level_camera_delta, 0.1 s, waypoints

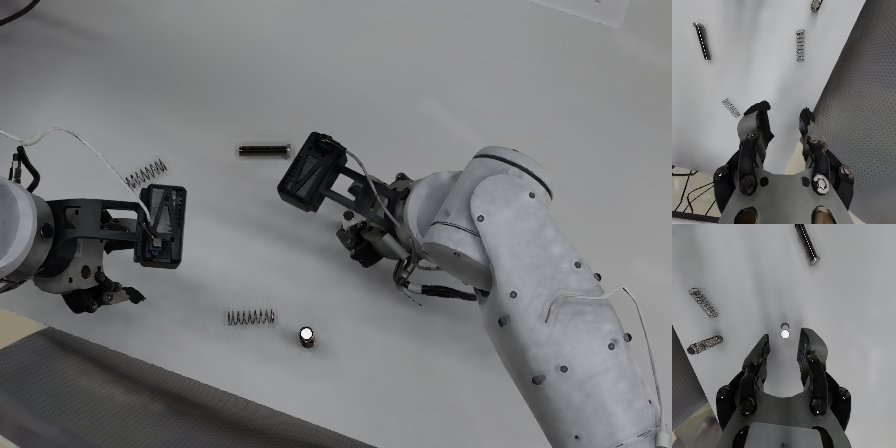R 21 862 241, -44 87 24, 49 0 87, 39. L -202 809 174, 40 91 2, 0 2 -100, 38. Camera 926, 0 96 26, 100 0 0

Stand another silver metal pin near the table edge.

R496509503501500501501 L500500500500501499501
